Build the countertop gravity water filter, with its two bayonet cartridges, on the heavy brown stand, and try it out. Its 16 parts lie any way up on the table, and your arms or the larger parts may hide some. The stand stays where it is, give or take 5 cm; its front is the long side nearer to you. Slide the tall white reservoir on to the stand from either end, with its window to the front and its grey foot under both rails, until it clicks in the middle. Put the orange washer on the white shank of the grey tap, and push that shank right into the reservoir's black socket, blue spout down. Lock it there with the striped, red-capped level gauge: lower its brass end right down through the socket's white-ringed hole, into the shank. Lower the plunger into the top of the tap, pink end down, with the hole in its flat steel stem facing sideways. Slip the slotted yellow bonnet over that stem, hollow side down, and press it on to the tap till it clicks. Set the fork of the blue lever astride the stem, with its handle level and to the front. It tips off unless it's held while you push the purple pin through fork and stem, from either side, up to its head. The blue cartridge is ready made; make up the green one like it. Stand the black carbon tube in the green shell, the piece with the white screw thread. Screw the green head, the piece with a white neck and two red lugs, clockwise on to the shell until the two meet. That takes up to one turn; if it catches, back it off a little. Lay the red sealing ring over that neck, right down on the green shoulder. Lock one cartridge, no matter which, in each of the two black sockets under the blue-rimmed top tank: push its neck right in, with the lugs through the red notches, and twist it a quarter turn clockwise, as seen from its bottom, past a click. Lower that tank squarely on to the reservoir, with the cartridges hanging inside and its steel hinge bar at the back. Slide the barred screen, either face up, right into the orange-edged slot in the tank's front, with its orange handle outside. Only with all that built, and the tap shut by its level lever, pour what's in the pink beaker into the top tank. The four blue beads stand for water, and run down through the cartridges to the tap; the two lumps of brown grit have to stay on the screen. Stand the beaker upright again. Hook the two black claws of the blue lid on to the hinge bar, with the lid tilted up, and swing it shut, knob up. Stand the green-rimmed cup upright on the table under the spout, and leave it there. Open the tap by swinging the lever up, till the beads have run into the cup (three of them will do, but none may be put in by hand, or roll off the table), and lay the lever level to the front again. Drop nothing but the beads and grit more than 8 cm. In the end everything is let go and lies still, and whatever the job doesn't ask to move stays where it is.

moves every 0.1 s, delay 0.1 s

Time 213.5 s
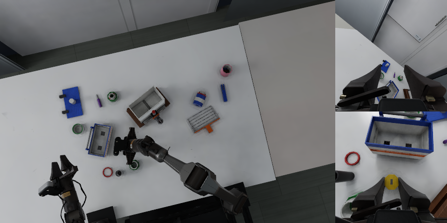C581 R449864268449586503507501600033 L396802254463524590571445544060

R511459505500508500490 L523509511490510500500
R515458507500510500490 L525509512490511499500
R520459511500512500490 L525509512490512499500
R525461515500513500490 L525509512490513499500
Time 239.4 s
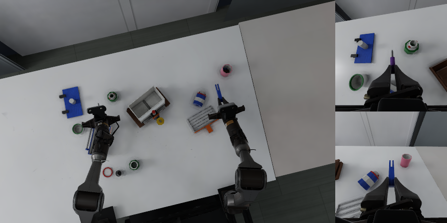C581 R559850320477548584597501526014 L423854304476580555597516520012

R465483476500492500500 L521490472493514498500
R465483476500493500500 L523491473494515497500
R464484476500493500500 L524492474494515497500
R464486476500494500500 L525492476495516497500
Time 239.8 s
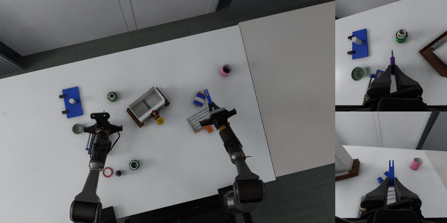C581 R547844313469548582594501535014 L429852295487584552599514503012

R465487476501494500500 L526493477496516496500
R466488476501494500500 L527494478496516496500
R466489475501493499500 L528494479497516496500
R465489475501493499500 L529494480498516496500
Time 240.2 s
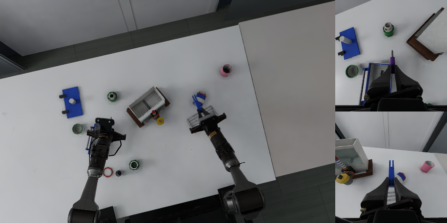C581 R535840306463548580591502542014 L436850288498587549599509486012

R465490476501493499500 L529495480499517496500
R465492476501493499500 L529495481500517495500
R465493476501493500500 L529495483501517495500
R465493476501493500500 L530495484501517495500
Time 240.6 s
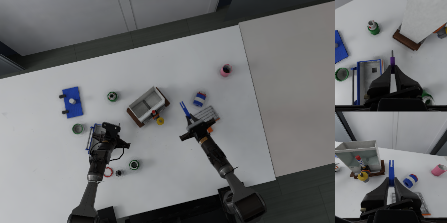C581 R522837299456547576587502549014 L444849281511588546595504469012

R465495476501492500500 L531494486502517495500
R464497477501492499500 L533494486503518495500
R469497481502493500500 L530495487504516495500
R472503484502493500500 L533495488505518494500
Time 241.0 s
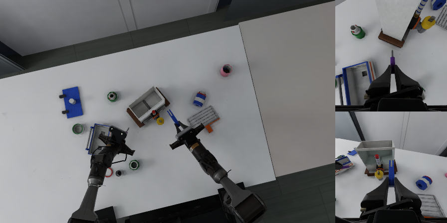C581 R509837290449548572582502557014 L452849277524586545588500453012

R473510486502492500500 L537495489507520493500
R480515492503494500500 L540494494509521493500
R488516496503496500500 L538494498510519494500
R495513499503497501500 L530494501509515495500
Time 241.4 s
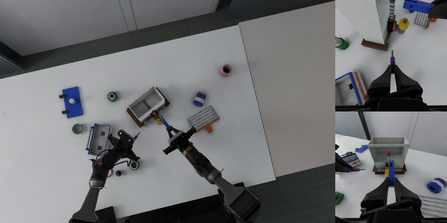C581 R502841286445548568578502562014 L463848273539581543576498435012

R499508499 L522498506508511497500
R500502499 L517500510507507498500
L514500511506506498500
R502499501 L512498512505505498500
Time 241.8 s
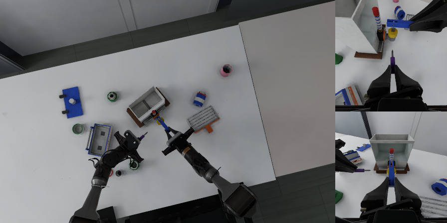C581 R500844286443547567577501564014 L470848274547576544568501427012

R502499501 L511496512505504498500
R502499501 L511495512505504498500
R502499501 L511495511505504498500
R502500501 L512495511505504498500
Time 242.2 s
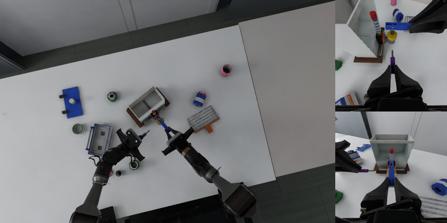C581 R500844286443547567577501564015 L471849277549574545565503424012

R502500501 L510495510504503498500
R502500500 L508495507503502498500
R502500500 L506495505503501498500
R502500500 L506496505
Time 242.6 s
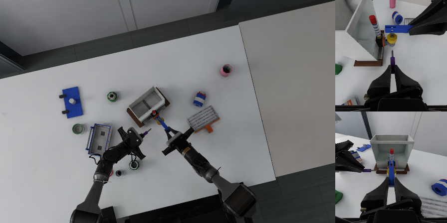C581 R500843286442546567577501564015 L473848279551573546563505423012

R502500500 L505496504
R502500500 L505497503
R502500501 L504498502
R502499501 L504498502
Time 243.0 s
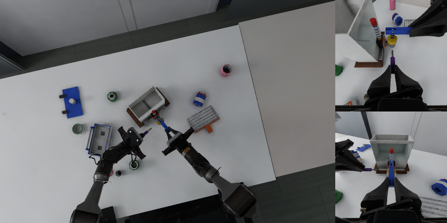C581 R500844286443546567577501564015 L473848279551572547564505423012

R502499501 L504498502
L504498502
R502500500 L504498502
L504498502
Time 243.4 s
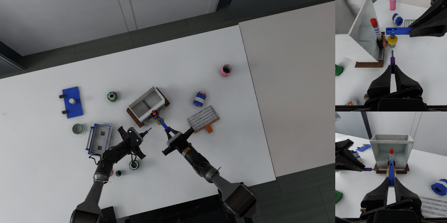C581 R500844286443546567577501564015 L473848280551572548564506423012

L503498502
L502498502
L502497502
L502497502
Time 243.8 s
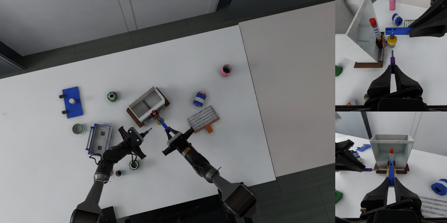C581 R501844286443546568577501564015 L473848279551572547563505423012

L502497502
L502497502
L502498502
L501498502
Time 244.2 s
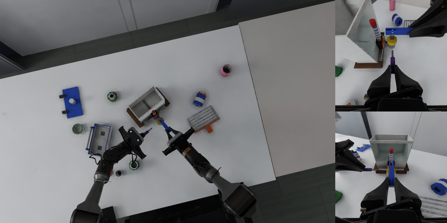C581 R501844286443546568577501564015 L474848280552571547563506423012

L501498501
L501498501
hold
L500498501
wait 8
R499501500
R499503500500501500500
R498505500
R498507499499501500500
R498506499
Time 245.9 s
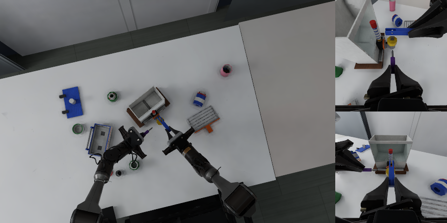C581 R501844286443545569577501563015 L474848280552571548563506423012

R498504498
R498503498
R498503498
R498502498
R498503498
R498503498
R498503498
R498503498
R498502498
R498502498
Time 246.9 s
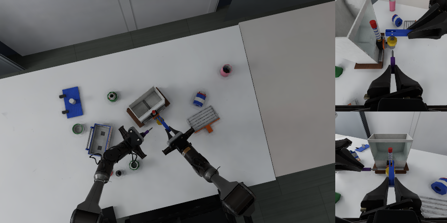C581 R501845286443546569578502563015 L474848280552571548563506423012

hold
hold
hold
hold
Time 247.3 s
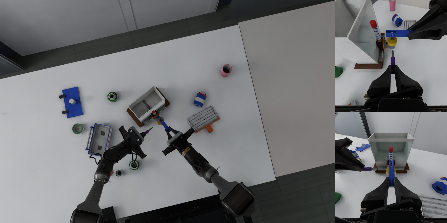C581 R501845286443546568578502563015 L474848280552571548563506423012

R499500499
R499499498
R499499498
hold
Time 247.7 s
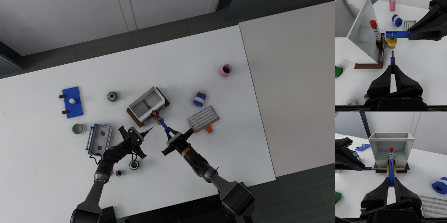C581 R500845285443546568578501563015 L474848280552571548563506423012

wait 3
R500500500
R500501500
R500503500
R500504500
R500506501
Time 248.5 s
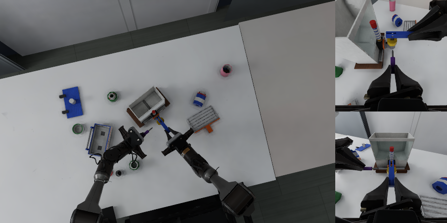C581 R500845285444546568578501563015 L474848280552571548563506423012

R500506501
R500506501
R499506500
R499506500
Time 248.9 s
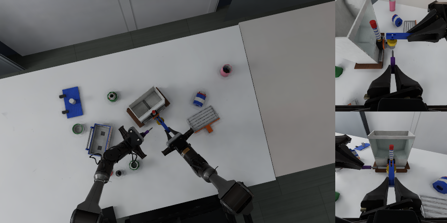C581 R500847285444546569578501563015 L474848280552571548563506423012

R499506500
R499505500
R499503500
hold
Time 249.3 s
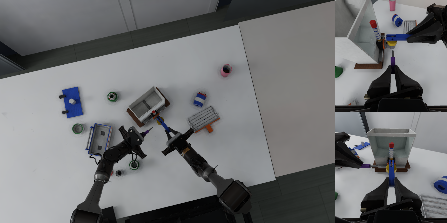C581 R500849286444546569578501563015 L474848280552571548563506423012

hold
hold
L502500502
R499502499 L504500503
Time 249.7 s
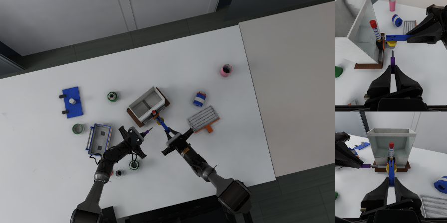C581 R500849286444546569578501563015 L474848280552571548563506423012

R500502500 L506500506499500500500
L509501507
L510503507
L509504506497499500500
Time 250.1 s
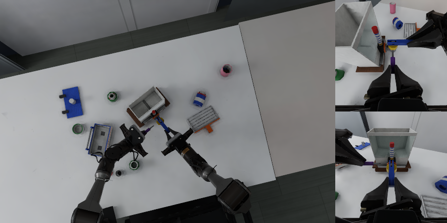C581 R500849285443546568577501563015 L476846282552570548563506423012

L507505505
L506504505
L506504505
L504504503
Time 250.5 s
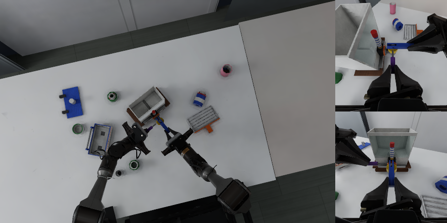C581 R500849285443546568577501563015 L478846284552571547563505423012

L504505503
L504505503
L503505503
L502505502
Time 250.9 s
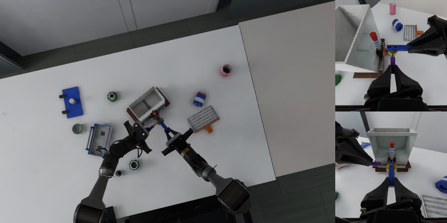C581 R500849285443546568577501563015 L480846285552571547563505423012

L500505501
L500504500
L500504500
L500505500
L500504501
L499504501
L499504501
L499505501
L499505500
L499504500
L499505501
R500501500 L499506500
R500502500 L499507499499499500500
R500502500 L499507499
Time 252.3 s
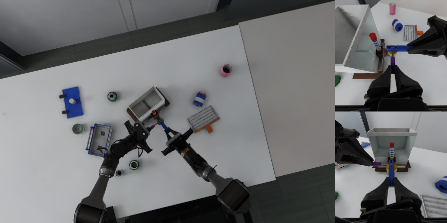C581 R500849286443546568577501563015 L480846286552571547563504423012

L499507499
L498508498
L498508498
L498507498
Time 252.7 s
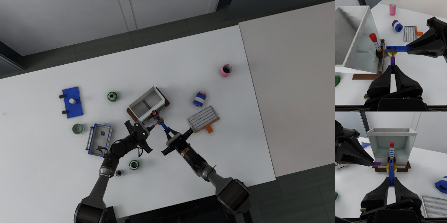C581 R500849286443546569577501563015 L481846286553571547563504423012

L498506499
L498506499
L498506499
L498506499
L498506499
L498505499
L498505499
L498504499
L498504499
L499504499
L498504499
L498504499
L498504499
L499504499
L499504499
L499503499
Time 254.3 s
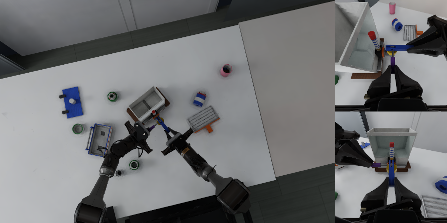C581 R500849286443546569577501563015 L481847285553571546563503423012

L499503500
L499502500
L499502500
L499502500
L499502500
L499502500
L499502500
L499502500
L499502500
L499502500
L499502500
L499502500
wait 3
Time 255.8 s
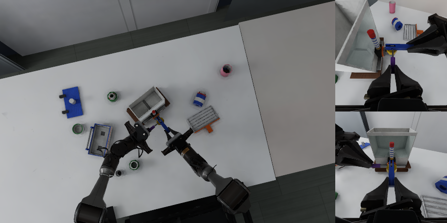C581 R500849286443546569577501563015 L480847285552571546564503423012

hold
L500500501
L501500502
L501501502
L501500503
L501498503
L501497503
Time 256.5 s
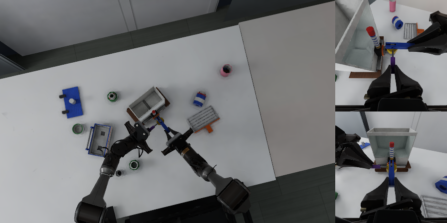C581 R500849286443546569577501563015 L480849285552572546564503423012

L501496503
L501496503
L501496503
L501496503
L501496503
L501496503
L501497503
L501497503
L501497502
L501497502
L501497502
L501497502
L501498502
L501497502
L501498502
L501498502
L501498501
L501497501
L501497501
L501496502
L501496501
L501496501
L501496501
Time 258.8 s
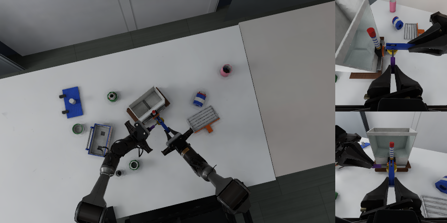C581 R500849286443546568577501563015 L480848286552572546564503423012

L501496501
L501496501
L501496501
L501496501
L501497501
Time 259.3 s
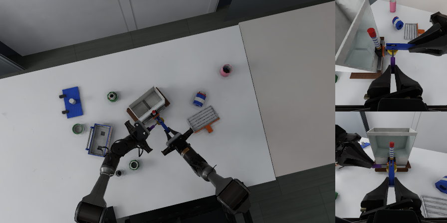C581 R500849286443546568577501563015 L480848286552572546564503423012

L501498500
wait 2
L501499500500500499500
L501499500
L502499500
L503499502
L504498502
L504499503
L504501503
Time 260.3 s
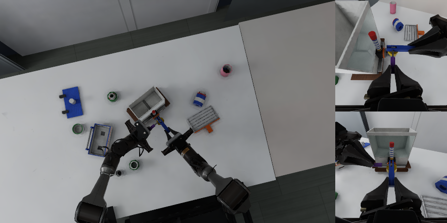C581 R500849286443546569577501563015 L481847286552571547564503423012

L504501503
L505500504
L505500504
L504500503
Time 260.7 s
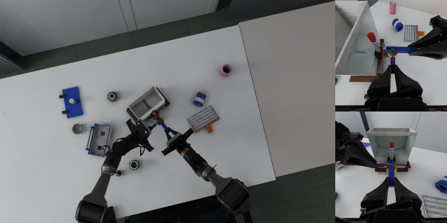C581 R500849286443546569577501563015 L482848287553571546564503423012

L502500502
hold
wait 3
L502500502
L503500503
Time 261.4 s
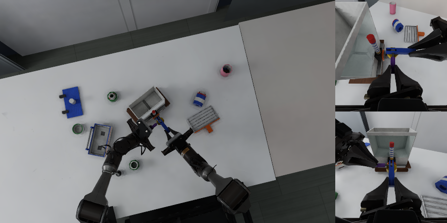C581 R500849286443546569577501563015 L483848288553571546564503423012

L504499503499500500500
L504499504
L504500504
L503500504
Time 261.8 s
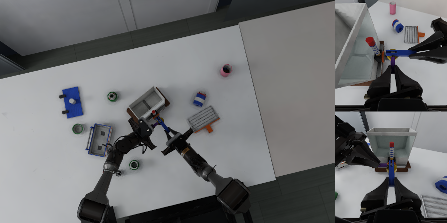C581 R500849286443546569577501563015 L484848289552572546564503423012

L503500503
L503500503
L503500503
L502500502
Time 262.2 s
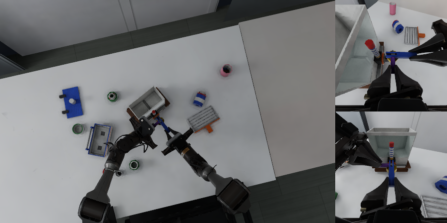C581 R500849286443546569578501563015 L486848290553572546564502423012

L501500501
L500500500
L499500499
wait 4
R500500500500500499514 L499500499499500500514
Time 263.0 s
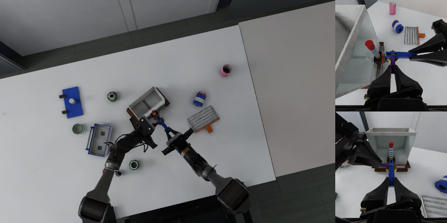C581 R500849286444546569578501563015 L486848290552572545564502423012

R500500500500500499514 L499500499499500500510
R499499500500500500509
R498494502
R497492503503500502500
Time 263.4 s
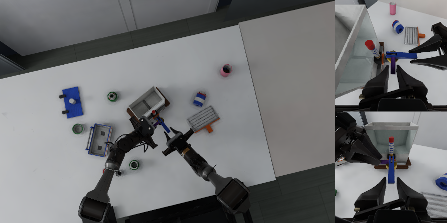C581 R501852285444549567578501563028 L486848290552572545564502423022

R497491503503500502500
R498491503503500502500
R498491503503500502500
R497491504503500502500
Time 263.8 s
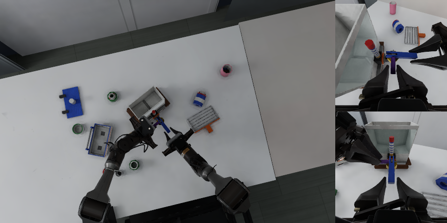C581 R501852285445549567578501563028 L486848290552572545564502423022

R497491504503500502500
R497490504503500502500
R497490504503500502500
R497490504503500502500
R497490504503500503500
